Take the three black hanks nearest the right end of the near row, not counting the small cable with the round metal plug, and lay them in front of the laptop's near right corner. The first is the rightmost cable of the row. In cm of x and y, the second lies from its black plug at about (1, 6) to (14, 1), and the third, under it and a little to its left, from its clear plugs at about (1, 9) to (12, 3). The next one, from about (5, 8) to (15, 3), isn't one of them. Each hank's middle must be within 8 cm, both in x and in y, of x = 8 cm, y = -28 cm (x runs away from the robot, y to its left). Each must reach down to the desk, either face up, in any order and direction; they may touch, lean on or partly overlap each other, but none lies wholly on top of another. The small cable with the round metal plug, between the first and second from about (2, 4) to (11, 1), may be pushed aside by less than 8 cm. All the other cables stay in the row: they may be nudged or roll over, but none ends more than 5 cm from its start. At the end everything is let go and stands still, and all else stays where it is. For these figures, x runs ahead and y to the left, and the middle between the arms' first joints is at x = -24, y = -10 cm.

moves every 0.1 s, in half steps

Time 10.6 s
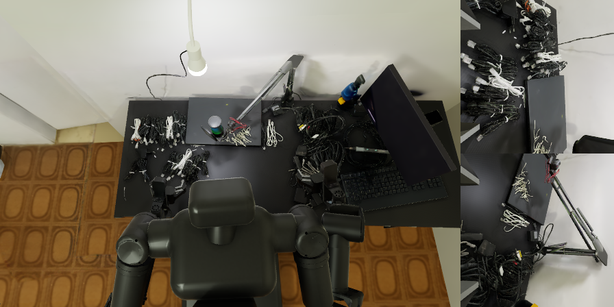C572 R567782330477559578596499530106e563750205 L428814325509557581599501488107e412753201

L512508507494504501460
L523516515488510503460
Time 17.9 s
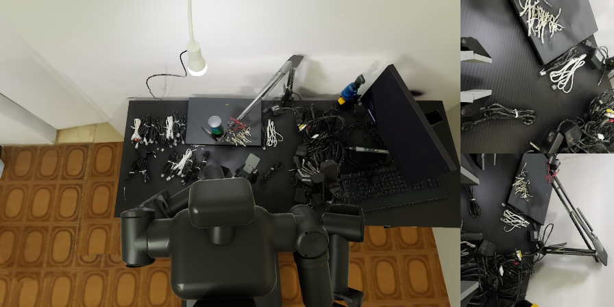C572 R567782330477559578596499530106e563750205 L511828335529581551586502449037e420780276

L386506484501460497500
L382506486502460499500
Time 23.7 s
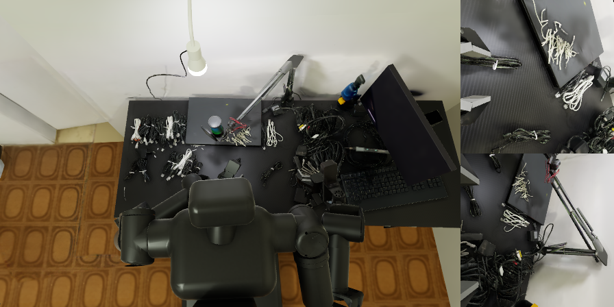C572 R567782330477559578596499530106e563750205 L495830332532577555586501449053e404777266

L456496492502490499500
L479496499
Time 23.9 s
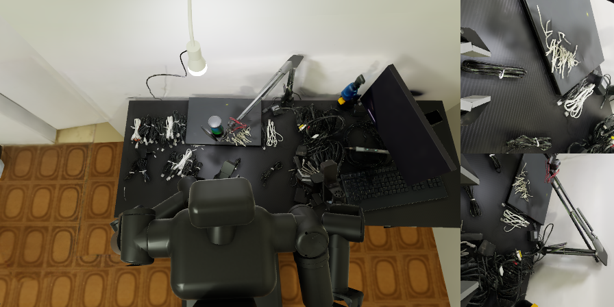C572 R567782330477559578596499530106e563750205 L491830331531577556587500451053e402777264

L493500499
hold
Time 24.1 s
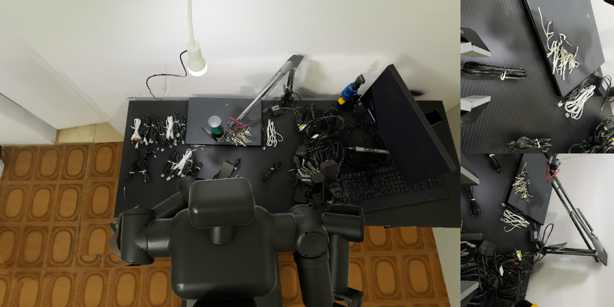C572 R567782330477559578596499530106e563750205 L491830331531577556588501452053e401777263

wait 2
L503506510500502500493
L505514520500504500493
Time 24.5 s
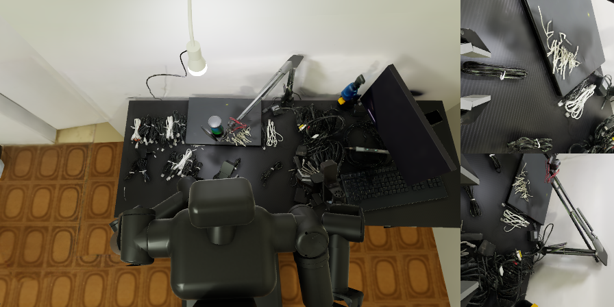C572 R567782330477559578596499530106e563750205 L491831332531577556587500451049e402777264

L507522532501506502495
L511528537501508502500
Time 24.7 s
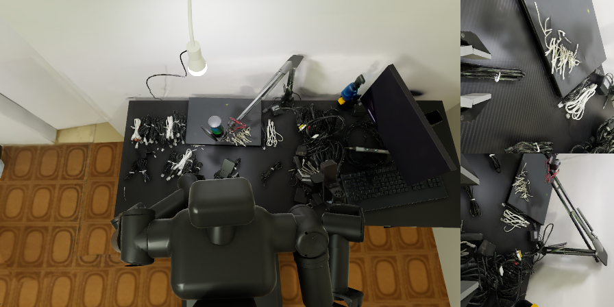C572 R567782330477559578596499530106e563750205 L492834335532577555586501449047e403777267

L507526537500506500500
L501524535500506500500
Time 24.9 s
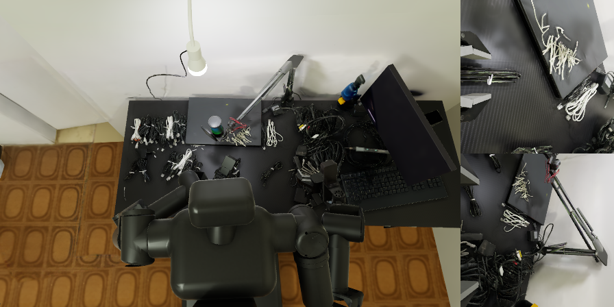C572 R567782330477559578596499530106e563750205 L493836339534577554585500447047e403777269

L486514531
L474504528
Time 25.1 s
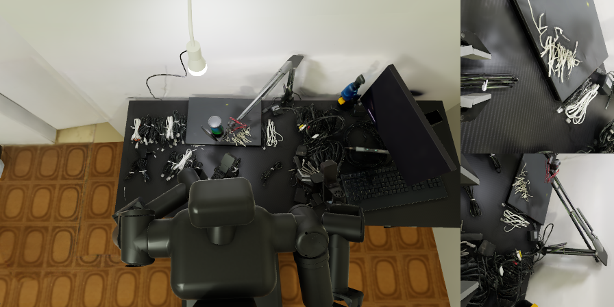C572 R567782330477559578596499530106e563750205 L491837342535577554584500446047e403776271

L469500524
L474500519
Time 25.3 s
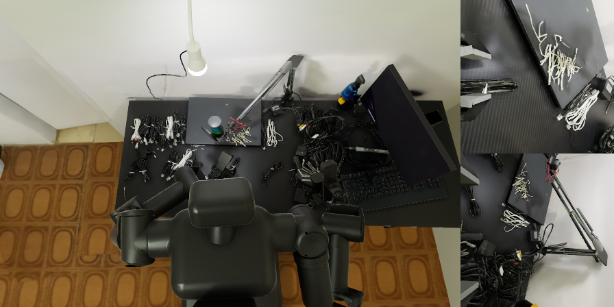C572 R567782330477559578596499530106e563750205 L488837344534577554584501446047e401775272

L486500511
L495500504
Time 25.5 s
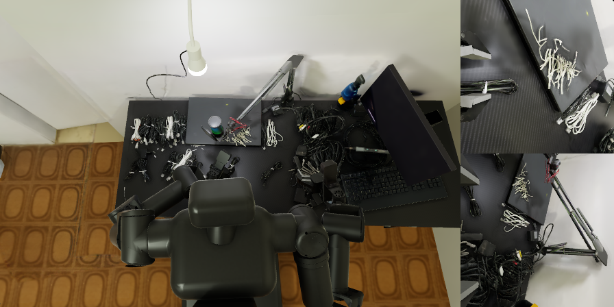C572 R567782330477559578596499530106e563750205 L487837345534577554584501446047e400775272

hold
hold
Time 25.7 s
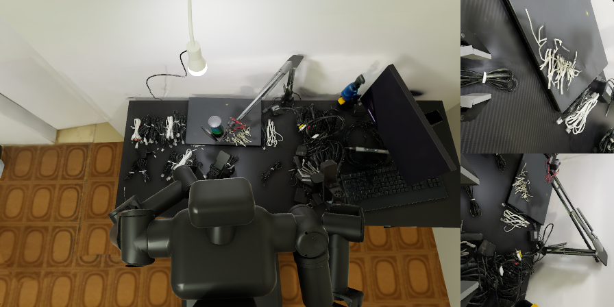C572 R567782330477559578596499530106e563750205 L487837345534577554584501446047e400775272

hold
hold
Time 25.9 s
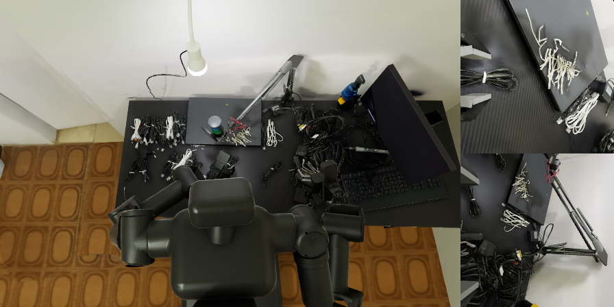C572 R567782330477559578596499530106e563750205 L487837344534577554584501446047e400775272

L500508500500500500492
L499516498500500500492
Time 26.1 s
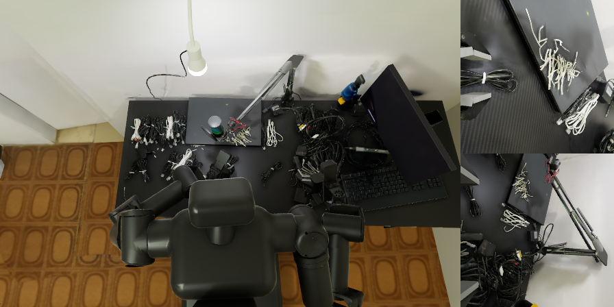C572 R567782330477559578596499530106e563750205 L487838345534577554584501446042e400775272

L500522496500500500495
L502522495
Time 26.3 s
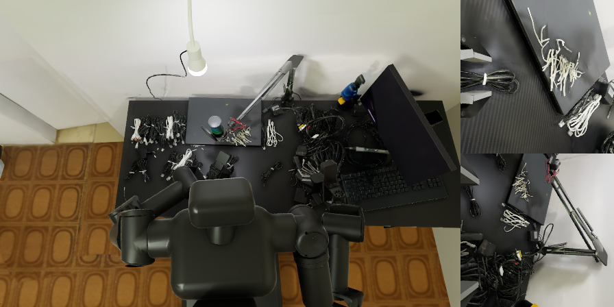C572 R567782330477559578596499530106e563750205 L487840345534576555584501446039e400775272

L503514492500502500461
L502504495500502500461
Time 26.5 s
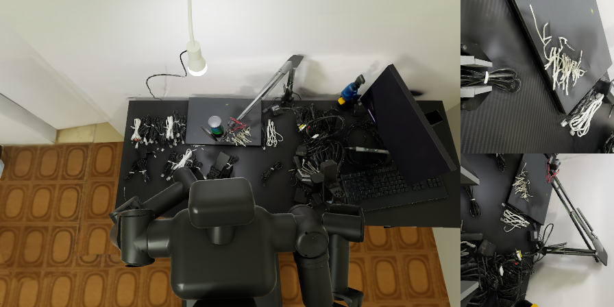C572 R567782330477559578596499530106e563750205 L487841345535576554584501446021e401775272

L501502497500500500474
L501502497498500501485
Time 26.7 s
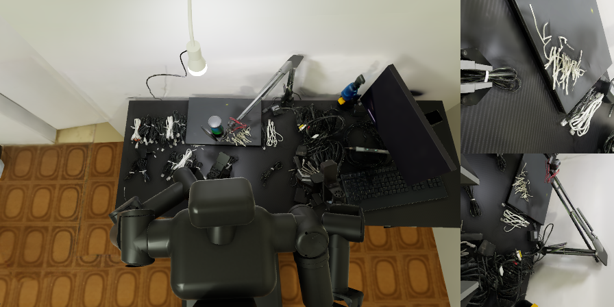C572 R567782330477559578596499530106e563750205 L487841344535576554584501446016e401775272

L500494496498500501485
L499488494500500500485
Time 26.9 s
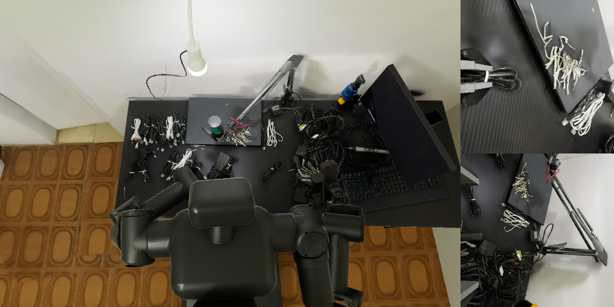C572 R567782330477559578596499530106e563750205 L487840344535577554584501446016e400775272

L501474493
L505466491
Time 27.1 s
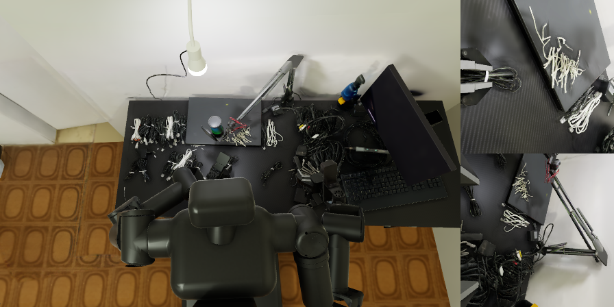C572 R567782330477559578596499530106e563750205 L487838343534577554584501446016e400775271

L508466494
L508470494
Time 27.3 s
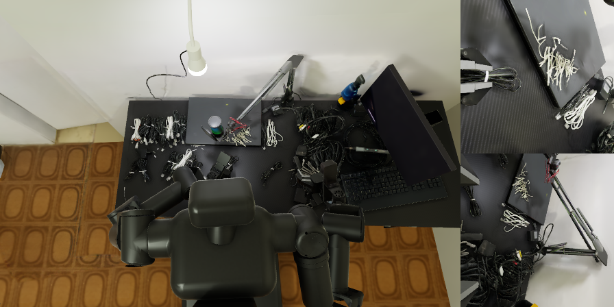C572 R567782330477559578596499530106e563750205 L488835342534577554584501446016e400775271

L505482496
L502492499
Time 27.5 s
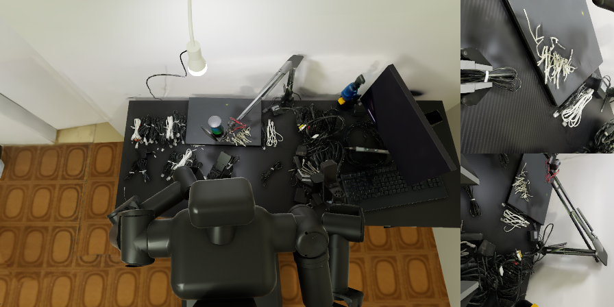C572 R567782330477559578596499530106e563750205 L488833342535577554584501446016e400775271

hold
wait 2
L519496498500502500490
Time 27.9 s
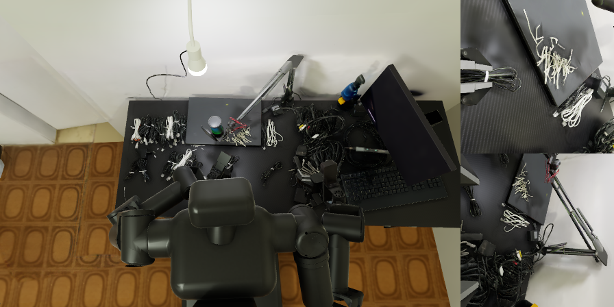C572 R567782330477559578596499530106e563750205 L489833342535577554584501445016e400775271

L537494498500504500490
L569490500500510500490
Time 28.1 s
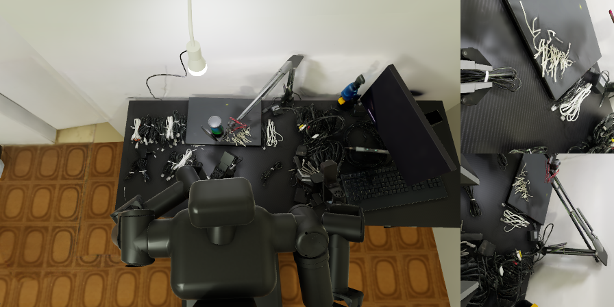C572 R567782330477559578596499530106e563750205 L493833342536577553583500444016e403776273

L586488503500514500490
L608488503502516499490
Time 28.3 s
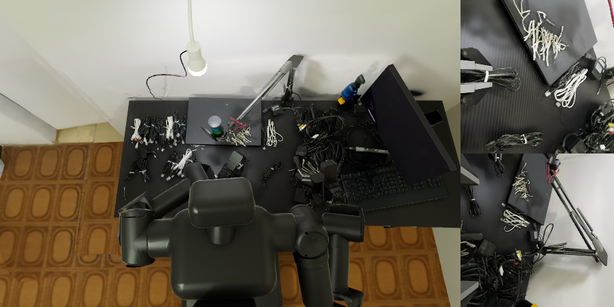C572 R567782330477559578596499530106e563750205 L503831342539577551580500440016e410777276

L616492501500516500490
L611502499500516500490
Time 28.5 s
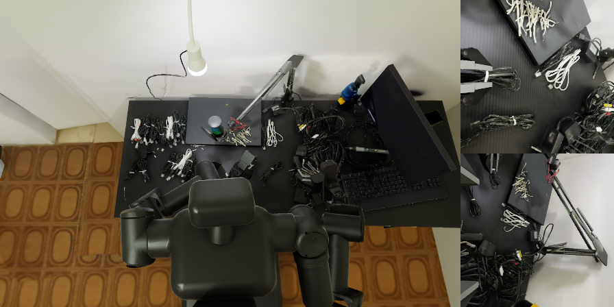C572 R567782330477559578596499530106e563750205 L515831341542577549576500435016e419778280

L597510504502514499490
L563530501501510502490
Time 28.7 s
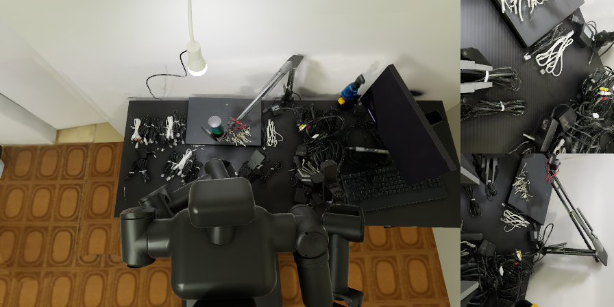C572 R567782330477559578596499530106e563750205 L524833342544577547573500432016e425778283

L538542500
L513544500
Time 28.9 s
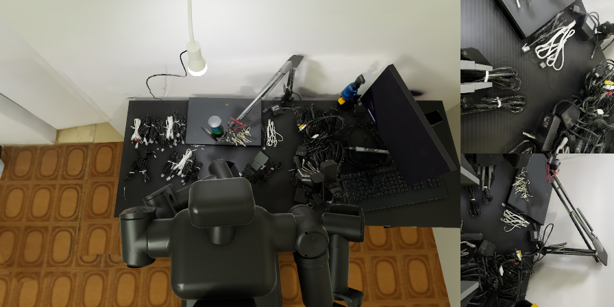C572 R567782330477559578596499530106e563750205 L526837342544577547572500431016e428778284

L506536499
L500518500500502500516
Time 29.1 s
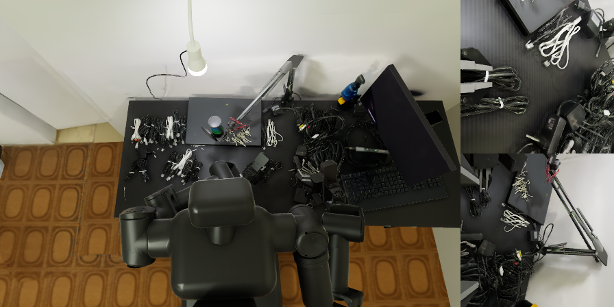C572 R567782330477559578596499530106e563750205 L527840341544577546572500431017e429778284

L502504499500502500516
L501498502500500500512
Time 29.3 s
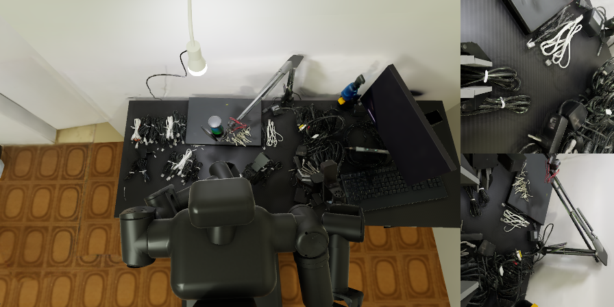C572 R567782330477559578596499530106e563750205 L527841341544577546572500431029e429778284

Le495496513
Le495496513
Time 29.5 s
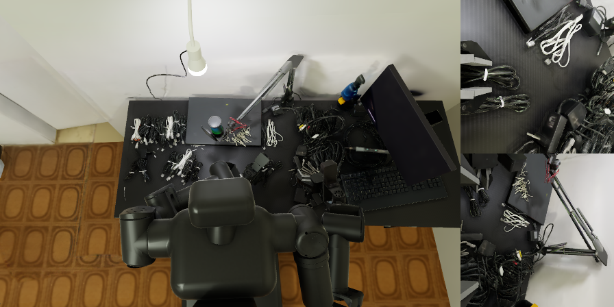C572 R567782330477559578596499530106e563750205 L527840341544577546572500431030e429778285

L498500505
hold
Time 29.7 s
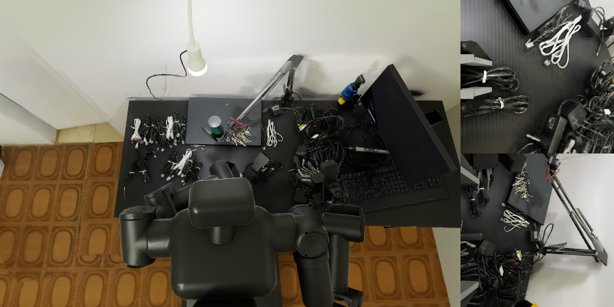C572 R567782330477559578596499530106e563750205 L527840342544577546572500431030e428777285

hold
hold
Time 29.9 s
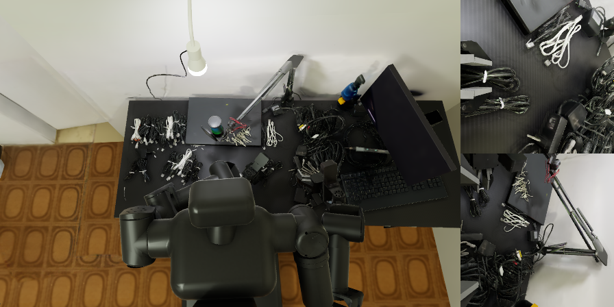C572 R567782330477559578596499530106e563750205 L527840342544577546572500431030e428777286

hold
hold
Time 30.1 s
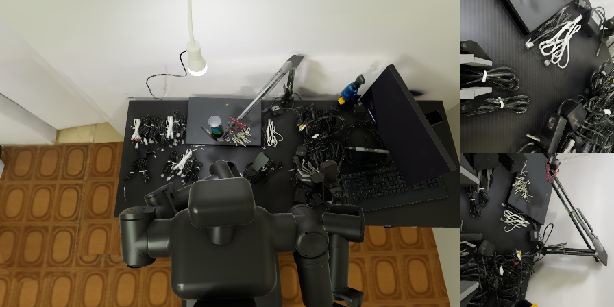C572 R567782330477559578596499530106e563750205 L527840342544577546572500431030e428777286

hold
hold
L499482498
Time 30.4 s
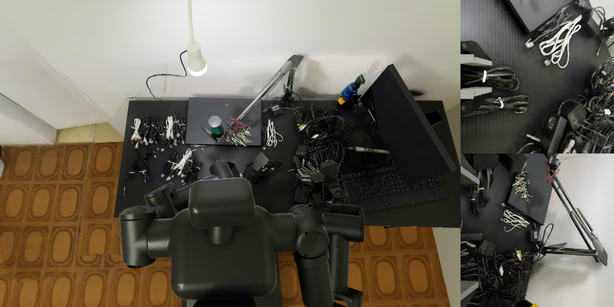C572 R567782330477559578596499530106e563750205 L527840341544577546572500431030e428777286

L496462497
L487436495
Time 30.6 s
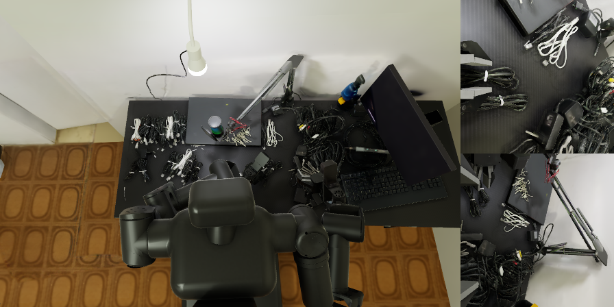C572 R567782330477559578596499530106e563750205 L526836341544578546572500431030e427777286

L471422492
L435450485498496501500
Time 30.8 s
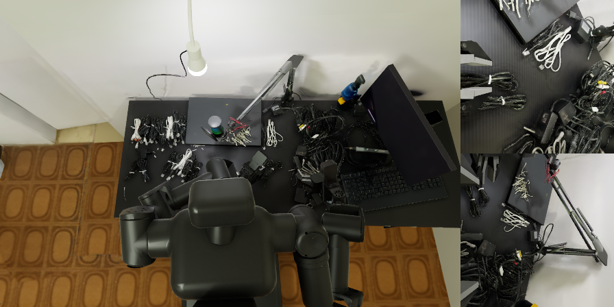C572 R567782330477559578596499530106e563750205 L522829340543578546572500431030e422777285

L405480477496494502500
L382502473495492504508
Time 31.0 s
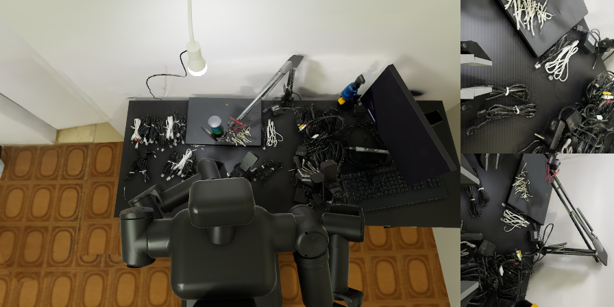C572 R567782330477559578596499530106e563750205 L510828337541579546574500433031e414777282

L381502471495492503508
L379504470495492503505
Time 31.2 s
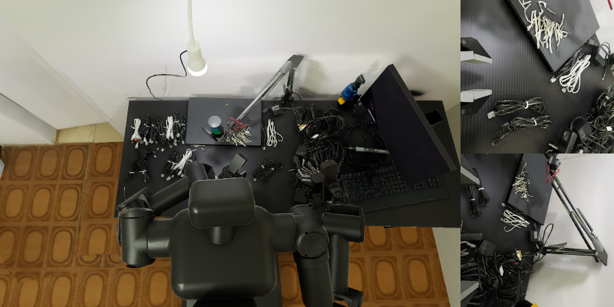C572 R567782330477559578596499530106e563750205 L498828334539580545576500435036e404775277

L379502470495492504500
L380502469494494505500
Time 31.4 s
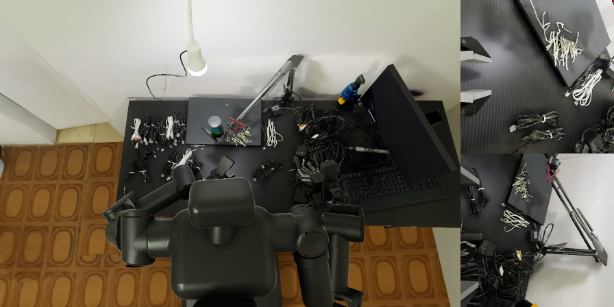C572 R567782330477559578596499530106e563750205 L485829331536582545578500437037e394771273

L381502471495494503500
L378504473495492504500
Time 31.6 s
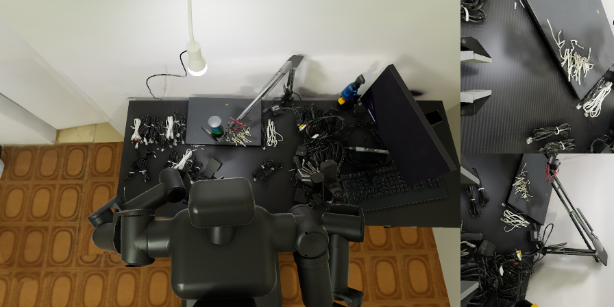C572 R567782330477559578596499530106e563750205 L473829329534583544579500439037e384766268

L378506468494492505500e417436445
L380510469495494503500e425428446
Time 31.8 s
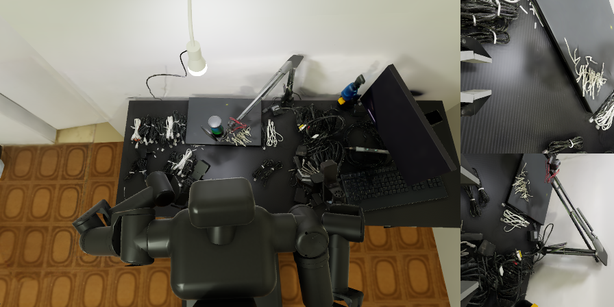C572 R567782330477559578596499530106e563750205 L461830326532584543581500441037e375758263

L377514471495494504500
L386516471495494504500
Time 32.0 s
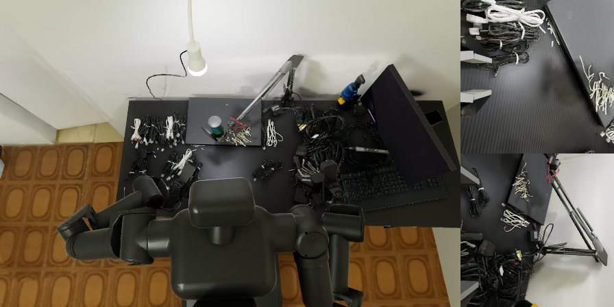C572 R567782330477559578596499530106e563750205 L448831323530585543582500443037e368750259

L396516473495496504500
L421516479495498504500
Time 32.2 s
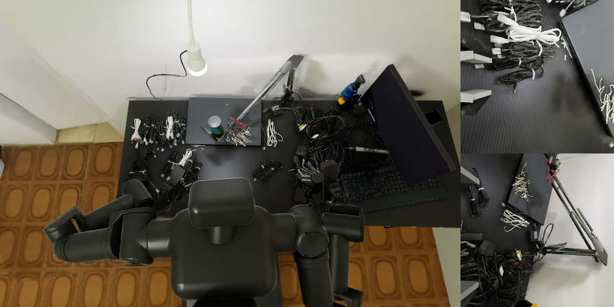C572 R567782330477559578596499530106e563750205 L439832321529586542583500444037e363742257

L442514486
L471506492
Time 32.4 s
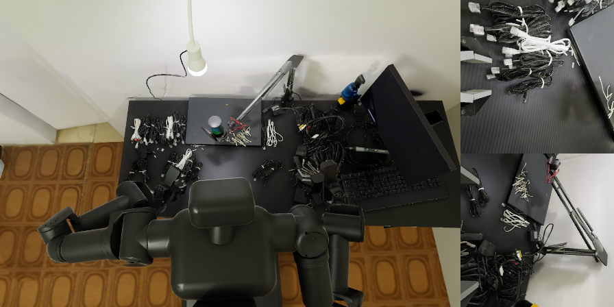C572 R567782330477559578596499530106e563750205 L434833320528587542583500444037e362738257

L488504495
hold
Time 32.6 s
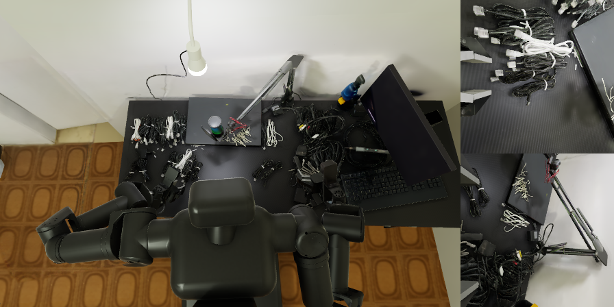C572 R567782330477559578596499530106e563750205 L433834320528587541583500444037e361738257

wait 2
L504514505
L509528509
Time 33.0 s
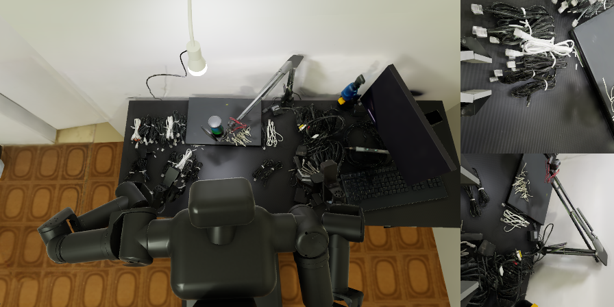C572 R567782330477559578596499530106e563750205 L434836320528587541583500444037e362740257

L511534513
L512536516
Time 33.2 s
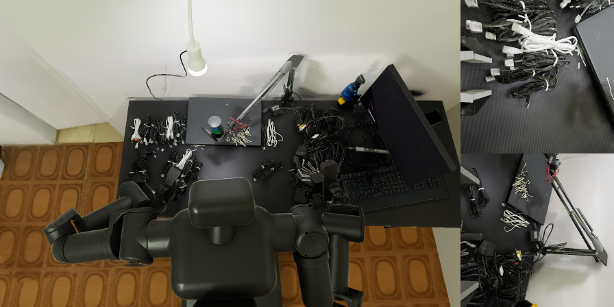C572 R567782330477559578596499530106e563750205 L435839322528587541583500444037e364743257

L515526522
L518516523
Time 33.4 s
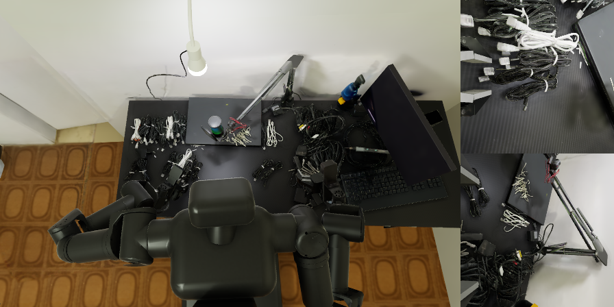C572 R567782330477559578596499530106e563750205 L436842324528587541583500444037e366747257

L512504516502500499463
L505500506500500500463
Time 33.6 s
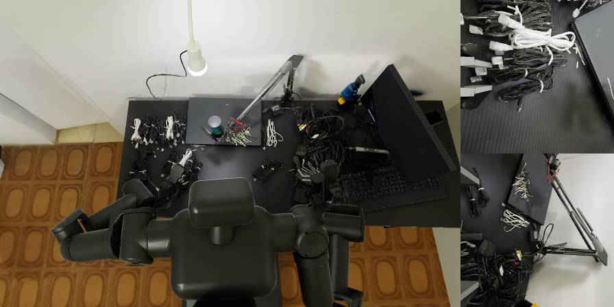C572 R567782330477559578596499530106e563750205 L437842325528587542583500444021e367748257

L500500500500500500476
L501500502500500500483
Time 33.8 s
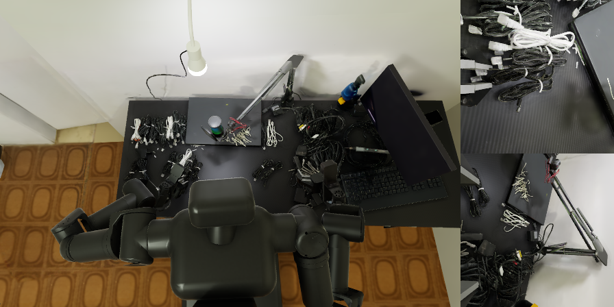C572 R567782330477559578596499530106e563750205 L437842325528587542583500444018e367748258

L499494494500500500483
L496486487500500500483
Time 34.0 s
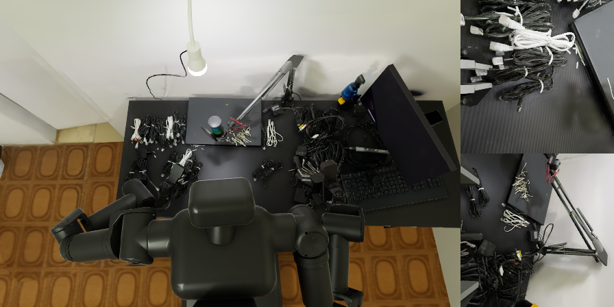C572 R567782330477559578596499530106e563750205 L437841324528587542583500444018e366747257

L498472481
L500462482
